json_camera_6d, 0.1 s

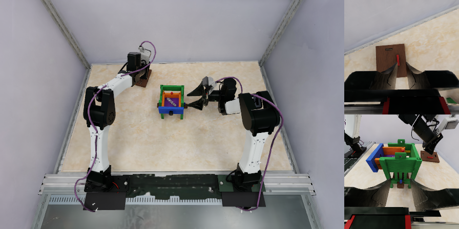R 87 -76 884, -100 -2 4, 4 -87 49, 58. L -163 -253 1036, 18 -45 87, 95 32 -4, 25. Camera 862, -3 -48 -88
{"right": {"position": [0.087, -0.076, 0.884], "rotation": [-0.026, -0.486, -0.873, 0.040, -0.874, 0.485], "gripper": 0.058}, "left": {"position": [-0.163, -0.253, 1.036], "rotation": [0.259, -0.834, -0.487, 0.948, 0.316, -0.036], "gripper": 0.025}}

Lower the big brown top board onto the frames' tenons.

{"right": {"position": [0.087, -0.076, 0.884], "rotation": [-0.026, -0.486, -0.873, 0.040, -0.873, 0.485], "gripper": 0.058}, "left": {"position": [-0.176, -0.265, 1.042], "rotation": [0.219, -0.820, -0.529, 0.967, 0.254, 0.008], "gripper": 0.025}}
